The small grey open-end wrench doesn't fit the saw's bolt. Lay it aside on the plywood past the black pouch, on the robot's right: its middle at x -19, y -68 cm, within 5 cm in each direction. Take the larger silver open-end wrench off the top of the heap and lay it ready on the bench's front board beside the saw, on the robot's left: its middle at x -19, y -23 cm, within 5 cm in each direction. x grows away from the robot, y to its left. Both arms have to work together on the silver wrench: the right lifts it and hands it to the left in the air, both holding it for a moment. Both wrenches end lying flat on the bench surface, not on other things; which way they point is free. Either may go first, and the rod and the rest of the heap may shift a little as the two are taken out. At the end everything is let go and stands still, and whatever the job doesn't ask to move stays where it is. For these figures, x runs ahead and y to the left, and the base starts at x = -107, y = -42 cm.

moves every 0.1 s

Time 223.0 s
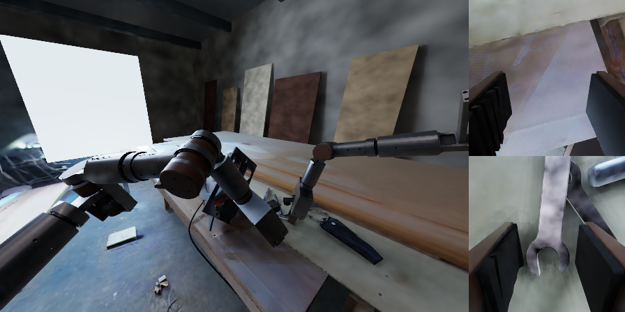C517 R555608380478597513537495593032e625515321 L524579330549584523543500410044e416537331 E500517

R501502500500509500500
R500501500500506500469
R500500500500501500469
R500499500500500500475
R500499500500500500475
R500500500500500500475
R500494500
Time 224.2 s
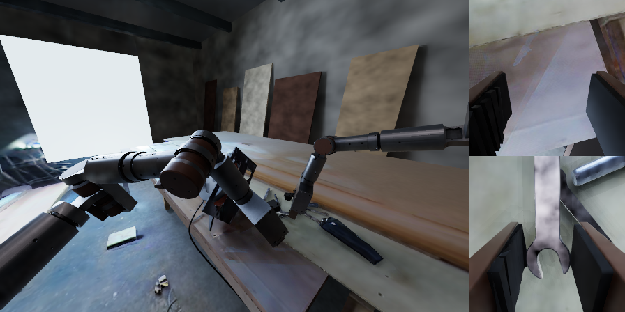C517 R556603380480597515544496590026e624512319 L524579330549584523543500410044e416537331 E500517

R499493501
R499498500
hold
hold
R497498494500497499490e500500500
R488493479498489498490e498500500
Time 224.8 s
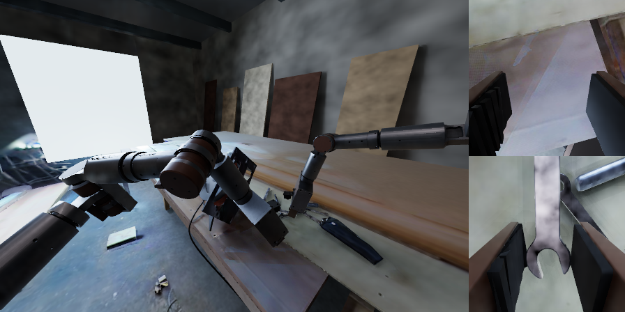C517 R554601378480597513540496592026e624511319 L524579330549584523543500410044e416537331 E500517

R479486462496479496490e495500501
R475478449496472493490e492501502
R476472443497467492490e491501502
R481467444498465492490e490500501
R488465450500467491490e490499501
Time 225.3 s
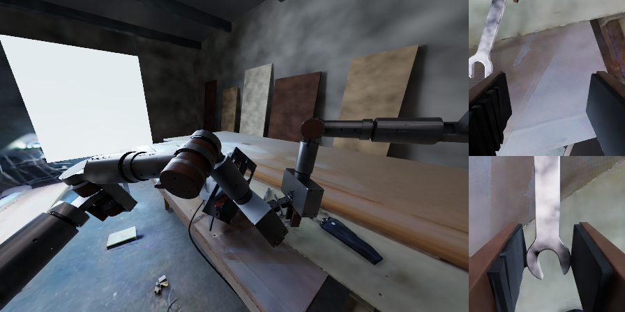C517 R545588351492600499484500599026e620512320 L524579330549584523543500410044e416537331 E500517

R494467459501471492490e491499500
R498473470501478494490e493499500
R500483483501487497490e496499500
R499493494501495499490e499499500
hold
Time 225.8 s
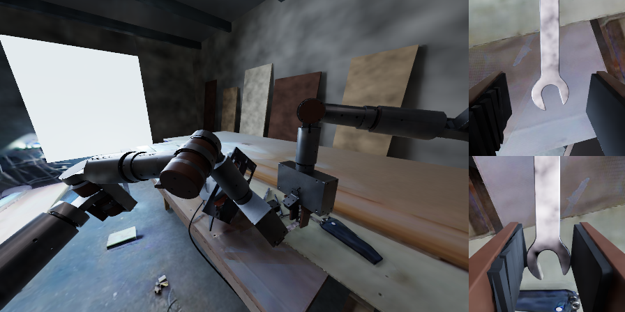C517 R544578340500600499457501590026e617511320 L524579330549584523543500410044e416537331 E500517

hold
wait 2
L500502500
L501504500500499499500
L501505500500498499500
L500505500
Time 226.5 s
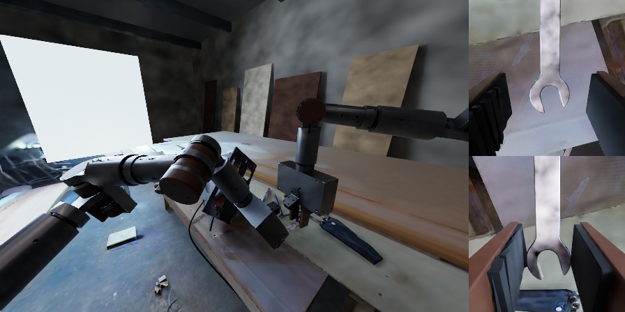C517 R544578340500600499457501590026e617511320 L524580330549584524544499410044e416538331 E500517

L500503500501499500500
L501502500
L501502500
L501503500
L500503500
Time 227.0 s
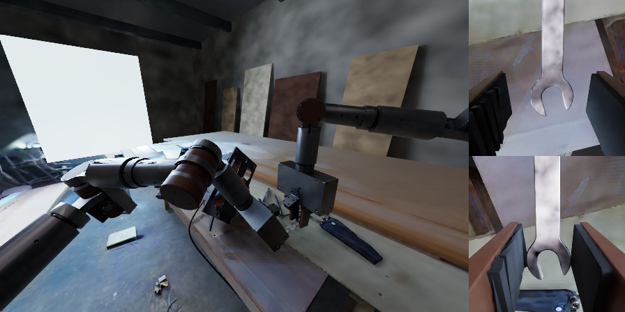C517 R544578340500600499457501590026e617511320 L525582331549583525545500411044e416539331 E500517

L500502500
L501502501
L501502501
hold
L500501500
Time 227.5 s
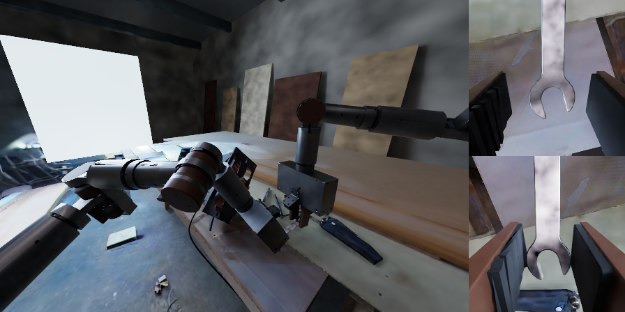C517 R544578340500600499457501590026e617511320 L525583331549583525545500411044e416539332 E500517

L500502500
L501502500
L501502500
L500502500
L500502500
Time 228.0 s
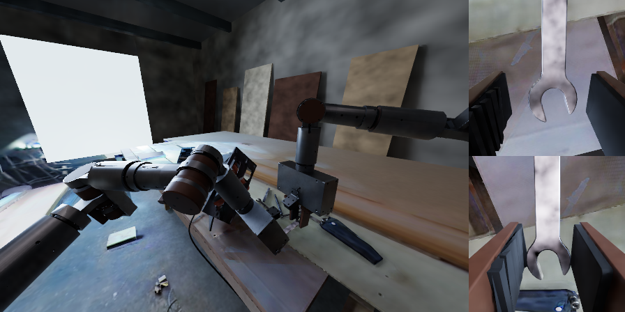C517 R544578340500600499457501590026e617511320 L525584331549583525545500411044e416540332 E500517

L500501500500500500460e499495499
L500500500500500500460e499495499
L500499501500500500473
L500500500500500500473
L500500500500500500473
L500499500
L500498500
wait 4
R500499500500500500514
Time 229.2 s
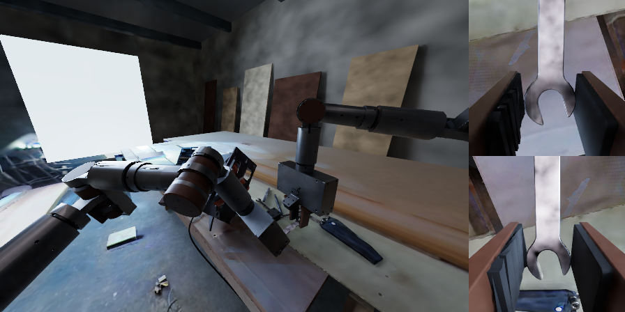C517 R544578340500600499457501590028e617511320 L525585331549583525545500411028e416539331 E500517

R500499500500500500512
R500498500500500500506
R500496500
R500493500
R500491500
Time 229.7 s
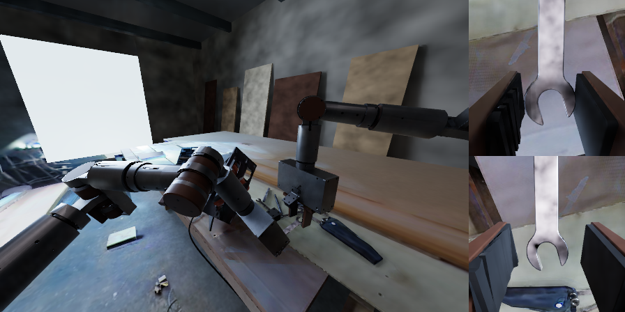C517 R544576340500600500458500591038e617511319 L525585331549583524545500411028e416539331 E500517

R499494500
R499498500
hold
hold
L497507503497495503490e504500499
L489526509492484508490e511502497
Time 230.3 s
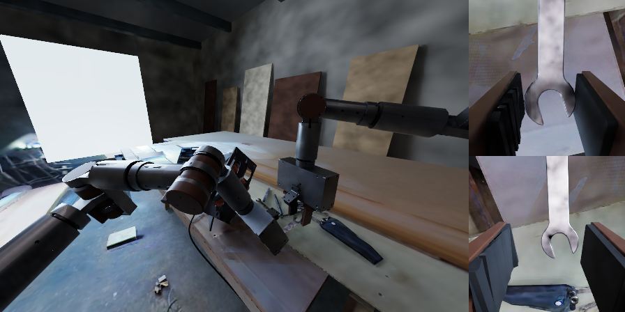C517 R544575340500600500458500591038e617510319 L524586332547585524548499412028e416539331 E500517

L481544513488473512490e518504496
L474551513487468514490e521505495
L474544509490470514490e520505495
L482527506494480510490e514504496
L494510502498493503490e506501498
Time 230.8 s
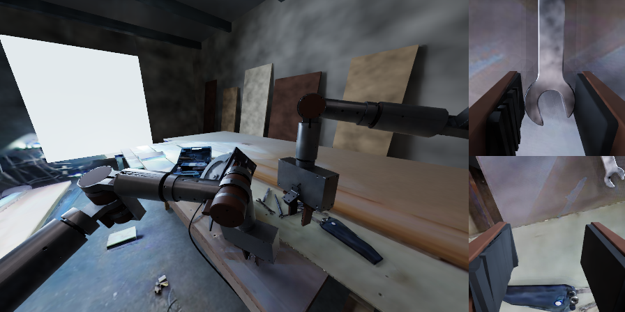C517 R544575340500600500457500591038e617510319 L513607337515596523584500446028e426541329 E500517

hold
hold
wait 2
L500502499
L500505499
L500506500
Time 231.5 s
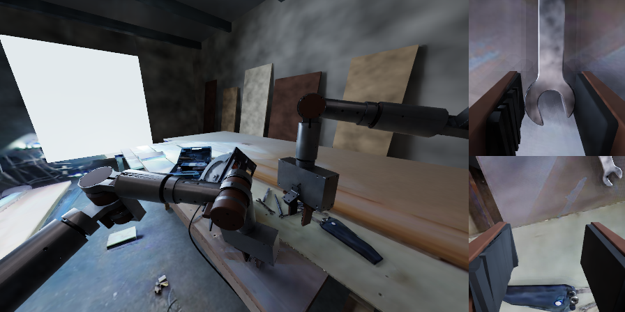C517 R544575340500600500457500591038e617510319 L513609337515596522585499447028e426542329 E500517

L500505500
L499503500500500501507
L499502500
L500501500500500500514
L501499500
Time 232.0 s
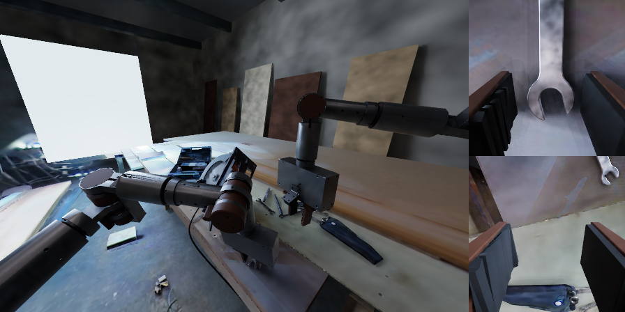C517 R544575340500600500457500591038e617510319 L513610337514596523585500447037e426542329 E500517

L500498500500500500496
L500497500500500500492
L500491500500500500504
L500487500e499487496
L501489500e499488496
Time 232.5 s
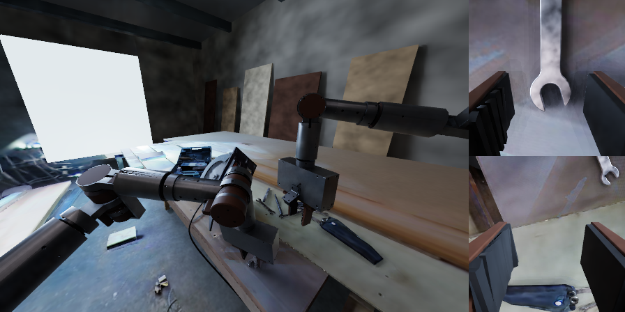C517 R544575340500600500457500591038e617510319 L513607337514596522585500447041e426540328 E500517

L499489499500500500510
L498487497500500500510
L498486496
L498487496
L499492498
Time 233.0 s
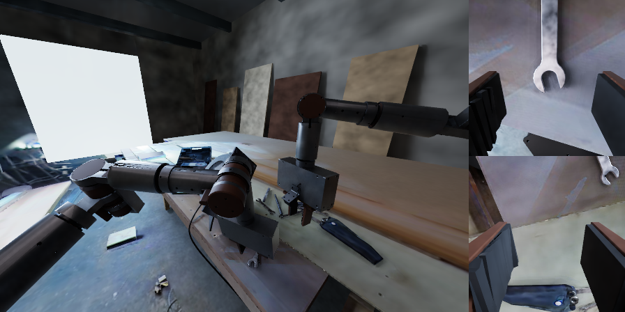C517 R544575340500600500457500591038e617511319 L512601335514596522585500447051e425536327 E500517

L500497500
hold
hold
R498503510498501503500e504507505
R496513537494502511500e510525518
R501530569491505518500e518546530
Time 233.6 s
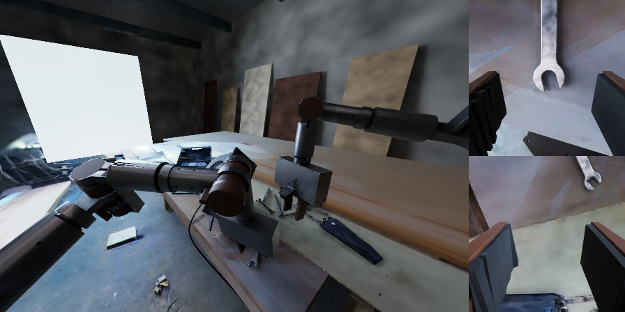C517 R542578351489599495458500591038e619517323 L512601335514596522585500447051e425536327 E500517

R517550592491510521500e524562533
R535565596493513518500e526567528
R547567580495513512500e522559519
R538549549497509507500e515538510
R517522517498504502500e507515503
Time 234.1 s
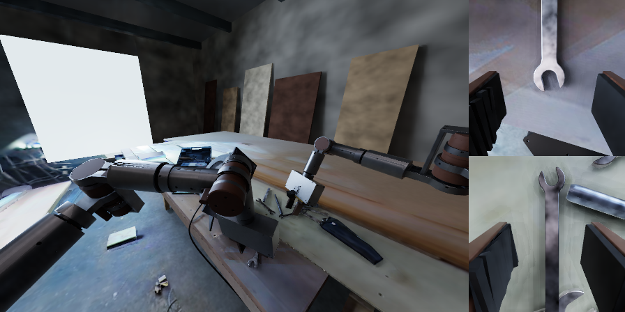C517 R558605389464593490475501597038e629543334 L512601335514596522585500447051e425536327 E500517

R504504502
hold
hold
hold
R501504500501500497500
R503507501502499494500
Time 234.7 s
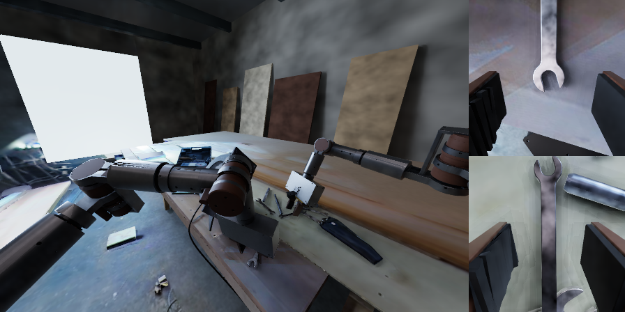C516 R558604391467594491475501597038e628541337 L511598337514596522585500447051e424533329 E500517

R502507500503499492500
R501507500503499492500
R500506500501499496500
R500505500
R500504500
